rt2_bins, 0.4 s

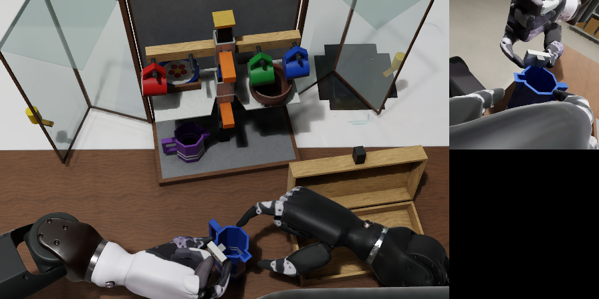R 334 15 120, -38 85 -36, 82 49 30, 55, tips -26 82 166, -28 157 171, -36 102 114, -47 103 106, -63 105 95. L 320 65 126, 64 -69 -33, -76 -63 -15, 30, tips 15 104 154, 13 160 153, 27 113 100, 43 111 100, 65 111 101. Camera 97 54 858, 46 0 -89, 1 -100 0

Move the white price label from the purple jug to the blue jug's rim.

0 128 128 128 128 128 128 82 128 128 128 128 128 128 128 128 128 128 128 128 128 128 128 129 128 121 128 128 128 210 128 128 128 128 128 128 128 128 128 128 128 128 128 128 128
